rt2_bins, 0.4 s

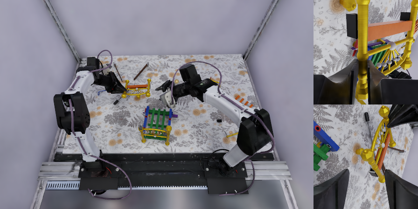R 306 12 219, -1 89 -46, 60 37 71, 48. L 394 206 137, 29 -65 -70, 23 -67 71, 12. Camera -180 10 949, 51 2 -86, 0 -100 -2

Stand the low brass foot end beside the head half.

0 128 128 127 127 128 127 109 104 118 117 103 172 147 255
